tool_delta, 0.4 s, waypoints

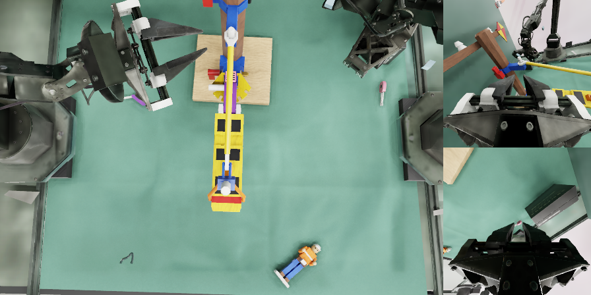R 283 673 307, 12 99 8, 70 -14 70, 21. L -52 488 243, 93 12 35, 28 39 -88, 21. Camera 795, -3 98 17, 100 3 0

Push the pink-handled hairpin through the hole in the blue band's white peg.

R468515539514487552501 L500500500500500500501
